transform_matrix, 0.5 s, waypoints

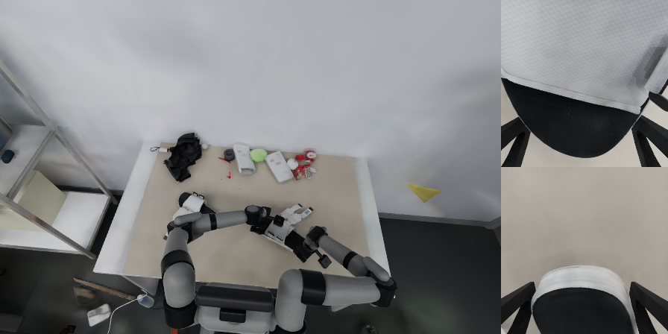R 310 -278 62, 9 -2 -100, -72 69 -8, 80. L 411 -71 63, -3 -15 -99, -98 21 0, 85. Camera -98 -26 1292, 57 3 -82, 9 -100 3
right matrix: -0.686 -0.722 0.089 0.310 -0.726 0.687 -0.015 -0.278 -0.050 -0.075 -0.996 0.062; gripper: 0.080
left matrix: -0.203 -0.979 -0.029 0.411 -0.966 0.205 -0.154 -0.071 0.157 -0.003 -0.988 0.063; gripper: 0.085

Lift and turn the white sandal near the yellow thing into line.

right matrix: -0.500 -0.861 0.095 0.328 -0.861 0.506 0.046 -0.282 -0.088 -0.058 -0.994 0.063; gripper: 0.050
left matrix: -0.009 -1.000 -0.009 0.374 -0.985 0.010 -0.171 -0.081 0.171 0.007 -0.985 0.064; gripper: 0.078
